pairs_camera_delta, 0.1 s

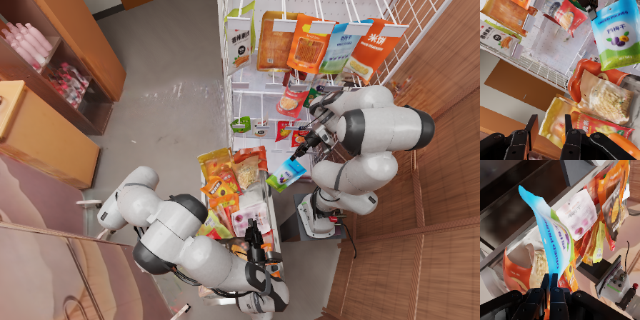R 273 -9 1150, -61 67 42, -24 35 -91, 5. L 55 274 977, -7 -85 52, 48 42 77, 35. Camera 1275, 1 -42 -91

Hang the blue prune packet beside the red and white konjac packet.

R: position x=+33 y=-18 z=+28 rotation rx=+6.4 ry=-0.3 rz=-4.1 grip=-5 | L: position x=+0 y=+0 z=+0 grip=-1
